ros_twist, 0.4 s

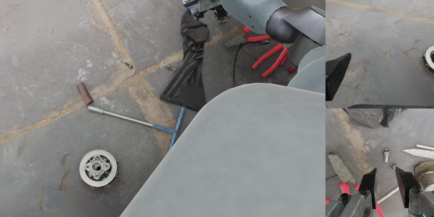R 354 -634 71, -8 -29 -95, 81 -58 11, 26. L 295 202 237, 80 -14 -58, -16 -99 1, 101. Camera 88 28 1203, 19 -25 -95, -80 -61 0

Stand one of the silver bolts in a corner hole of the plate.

right_twist: {linear: {x: -0.001, y: -0.011, z: -0.018}, angular: {x: -0.02, y: 0.04, z: -0.03}}
right_gripper: {position: 0.024}
left_twist: {linear: {x: 0.000, y: 0.000, z: 0.000}, angular: {x: 0.00, y: 0.00, z: 0.00}}
left_gripper: {position: 0.101}
